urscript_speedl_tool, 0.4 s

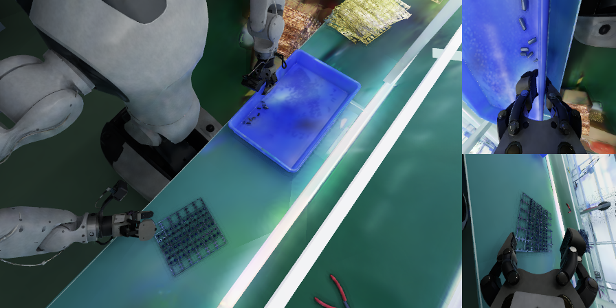R -234 785 106, 93 34 16, 37 -75 -55, 91. L 135 823 607, 10 93 -34, -75 30 60, 6. Camera 868, 0 92 38, 100 0 0

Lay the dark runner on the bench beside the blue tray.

speedl(in_tool([0.000, 0.002, 0.004, -0.01, 0.00, 0.00]), a=5) # right
rq_move(60) # right
speedl(in_tool([0.012, -0.017, 0.042, -0.01, -0.01, -0.01]), a=5) # left
rq_move(255) # left
